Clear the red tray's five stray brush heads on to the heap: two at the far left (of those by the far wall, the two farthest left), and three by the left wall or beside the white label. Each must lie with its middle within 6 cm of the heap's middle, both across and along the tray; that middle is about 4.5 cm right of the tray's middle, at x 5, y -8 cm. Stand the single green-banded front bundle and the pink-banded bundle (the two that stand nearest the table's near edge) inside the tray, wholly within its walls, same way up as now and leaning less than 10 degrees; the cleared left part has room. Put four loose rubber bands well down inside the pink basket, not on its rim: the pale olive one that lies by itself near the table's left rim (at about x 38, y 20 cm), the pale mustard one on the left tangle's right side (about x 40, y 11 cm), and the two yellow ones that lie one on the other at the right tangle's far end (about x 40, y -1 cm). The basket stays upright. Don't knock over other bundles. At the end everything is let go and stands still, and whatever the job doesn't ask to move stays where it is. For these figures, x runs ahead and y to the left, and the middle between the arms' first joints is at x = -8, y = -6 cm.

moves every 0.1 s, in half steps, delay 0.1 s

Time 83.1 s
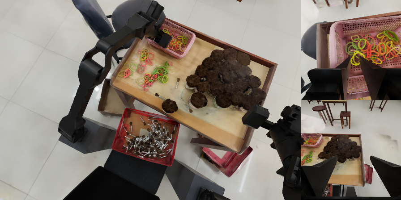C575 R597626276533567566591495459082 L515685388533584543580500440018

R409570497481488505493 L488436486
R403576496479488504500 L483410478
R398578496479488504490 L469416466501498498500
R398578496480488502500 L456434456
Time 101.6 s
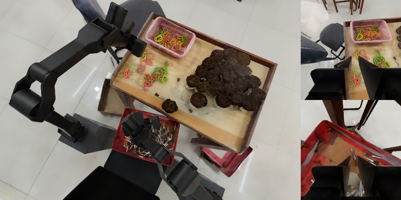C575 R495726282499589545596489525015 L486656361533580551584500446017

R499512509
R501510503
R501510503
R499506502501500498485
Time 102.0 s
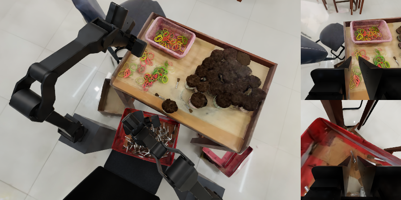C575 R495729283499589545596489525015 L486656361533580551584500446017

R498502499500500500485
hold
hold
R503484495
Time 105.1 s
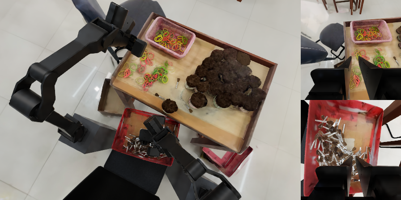C575 R507713265478596516499483599010 L486656361533580551584500446017

R481516512499420469500
R481516512499422469500
R482516515501422470500
R482516515500420472500
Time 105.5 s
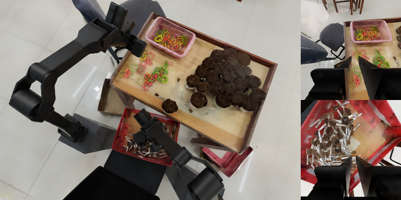C575 R504716267490599507450489586010 L486656361533580551584500446017

R492516530499430474496
R502516543500440477500
R516516560501462487500
R526516566500480493506
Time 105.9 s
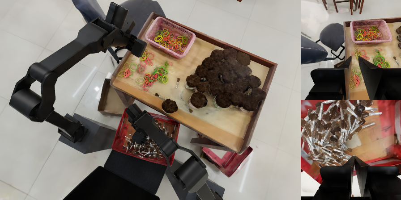C575 R504720275504600504414502551000 L486656361533580551584500446017

R524512554501494498505
R515508534501498498505
R506506513500500500505
R501502505500500500505
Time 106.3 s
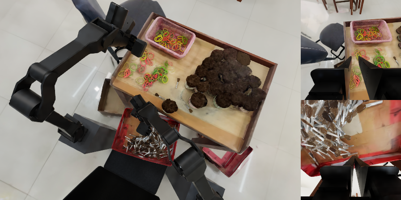C575 R507721282505600504413502550000 L486656361533580551584500446017

R502502501500500500505
R500500500500500500505
R500500500500500500505
R500500500500500500505
R500500500500500500505
R500500500500500500505
R500500500500500500505
R500500500500500500505
R500500500500500500505
R502508501500500500505
R503516502500500500505
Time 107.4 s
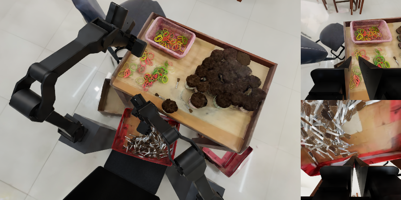C575 R507722283505600504414502550000 L486656361533580551584500446017

R504526500500498500505
R506534497500498500505
R505526499500500500505
R503518499500500500505
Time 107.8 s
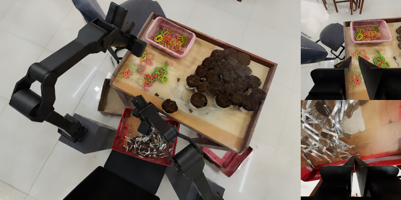C575 R508727283505600504413502549000 L486656361533580551584500446017

R501510503500500500505
R502510501500500500505
R493506500500500500505
R486504501500500500505
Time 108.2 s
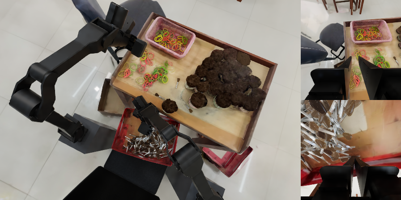C575 R508729283505600504413502549000 L486656361533580551584500446017

R469502505500500500505
R458502508498500499505
R457500507500500500505
R460502502500500500505
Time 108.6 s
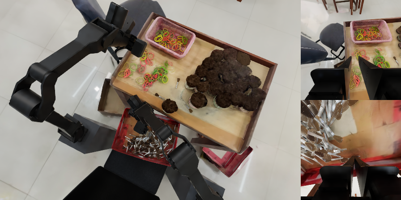C575 R501729284505600504413502549000 L486656361533580551584500446017

R465504489498500499505
R468502479498502499505
R482500480500502500505
R490496485500500500505
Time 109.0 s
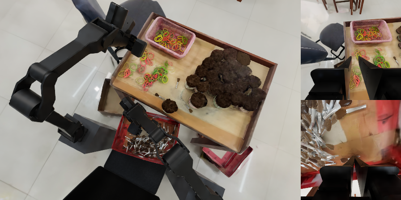C575 R494729282505600505413502550000 L486656361533580551584500446017

R496488491504508498506
R499480497506518497506
R500480500518544492510
R501486498527564490510
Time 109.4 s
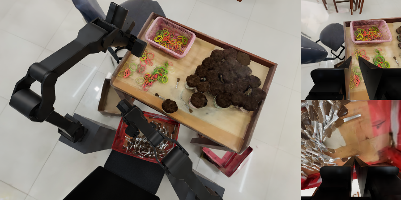C575 R494726281507599508418502557003 L486656361533580551584500446017

R502488497532574489511
R501488498532574489506
R503490499524558491508
R503492499516540493500
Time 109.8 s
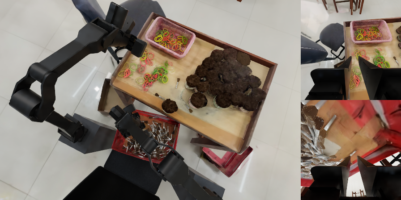C575 R493724281523595523453490588017 L486656361533580551584500446017

R503498499506518497500
R502500501503506499500
hold
hold
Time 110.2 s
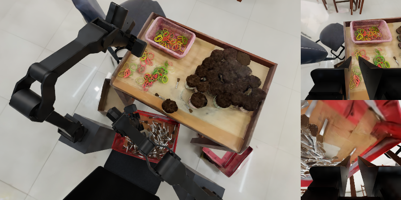C575 R494723280528593524464487592019 L486656361533580551584500446017

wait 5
R502508501501504498500
R502516501501508498500
R502520504500512500500
R502520504502512501500
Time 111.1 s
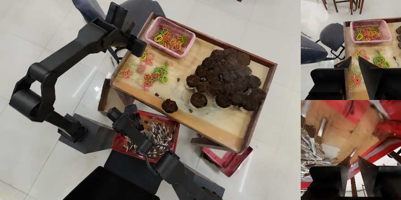C575 R494726281530593523468487594019 L486656361533580551584500446017

R502516504502506501500
R502512501
R502510501
R502510501
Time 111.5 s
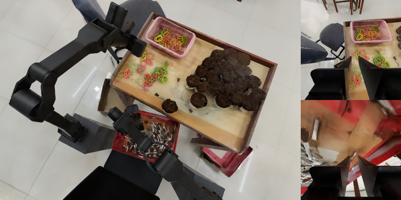C575 R495729281530593523471486595019 L486656361533580551584500446017

R502506497498500499496
R500502496
R499502490500500500491
R499502486
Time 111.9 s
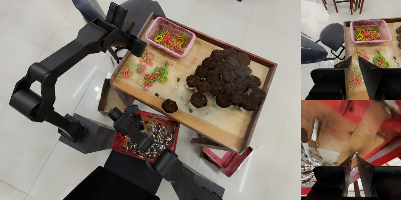C575 R495729280530593523471486595012 L486656361533580551584500446017

R499502486
R500502488
R501502494500500500493
R501502498500500500493
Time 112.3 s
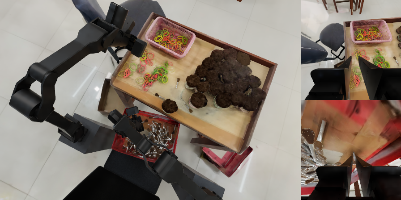C575 R495729278531592523471486595005 L486656361533580551584500446017

hold
hold
R498482496
R497464494
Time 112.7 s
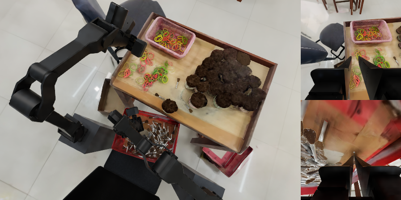C575 R495729278530592523471486595002 L486656361533580551584500446017

R511444474500510500498
R529434454500520500498
R559456428500532500498
R581484413500538500498
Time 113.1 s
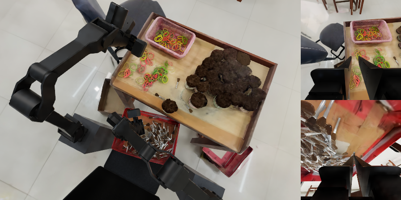C575 R500717270533592519482486597002 L486656361533580551584500446017

R573510422500534500498
R557522443500528500498
R529526471502516501498
R513526486502506501498
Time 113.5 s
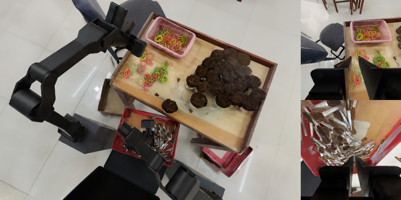C575 R511719258536592513500486599002 L486656361533580551584500446017

R501514498
R501506498
hold
hold
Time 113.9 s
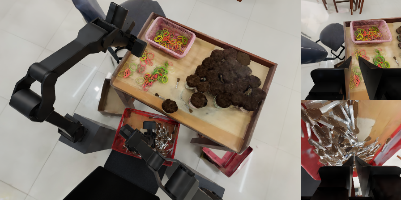C575 R512722257536592514502485599002 L486656361533580551584500446017

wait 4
R499498502500500500514
R499498502500500500514
R486484501498504503513
R471470502498508508500
R432476509495520520500
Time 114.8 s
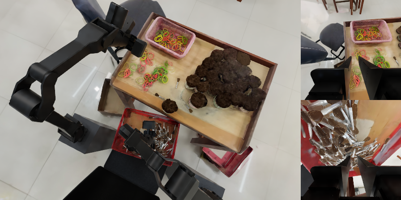C575 R509719258534593512504485599016 L486656361533580551584500446017

R400490516492530533500
R383508522492538542500
R381520521491538543500
R414520517492530530500
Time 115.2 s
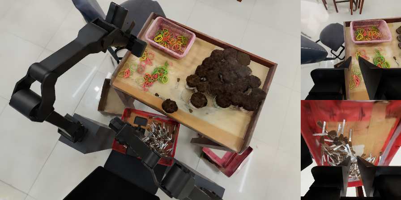C575 R488720261512599502530495595016 L486656361533580551584500446017

R443510511495518520500
R475506506498508508500
R493502500
hold
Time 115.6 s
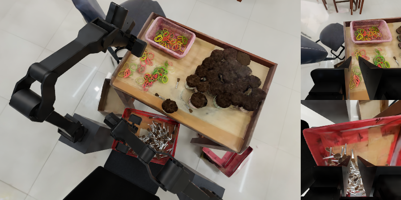C575 R481722263504600499538499592016 L486656361533580551584500446017

hold
hold
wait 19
R498510499502502501500
R499520497
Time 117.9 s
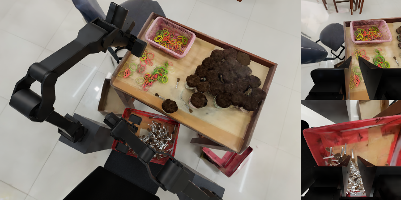C575 R481722263504600499539500592016 L486656361533580551584500446017

R500530496500504500500
R500534496500506500500
R499526497
R501518498
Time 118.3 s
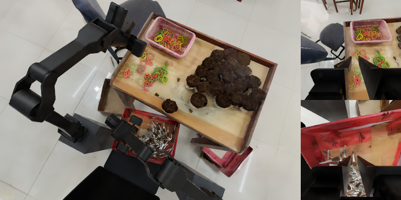C575 R481728262503600499542499591016 L486656361533580551584500446017

R501512498
R501512498
R501506498500500500484
R501504498500500500484
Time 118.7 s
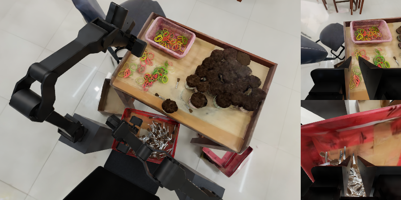C575 R481730262503600499542499591010 L486656361533580551584500446017

hold
hold
R501484498
R502466497
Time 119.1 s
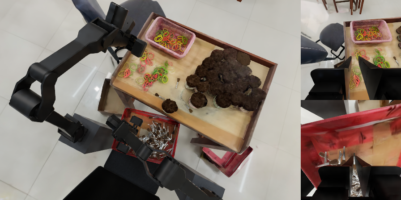C575 R481729262503600500542499591002 L486656361533580551584500446017

R526444492500502500498
R549432484498504499498
R585458473498508499498
R606484469500510500498
